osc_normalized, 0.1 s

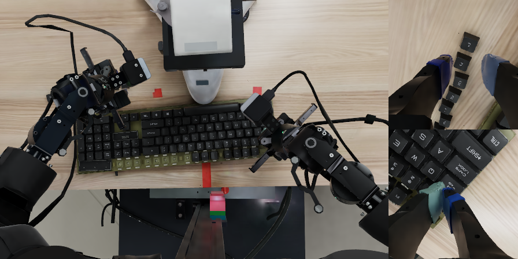R 197 -126 52, 19 18 -97, 71 -71 1, 0. L 302 182 47, 28 -13 -95, -89 -40 -20, 26. Camera 147 -7 853, 7 4 -100, -1 -100 -4

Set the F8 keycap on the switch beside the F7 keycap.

[0.000, 0.000, 0.000, 0.000, 0.000, 0.000, 1.00, 0.000, 0.000, 0.000, 0.000, 0.000, 0.000, 0.48]
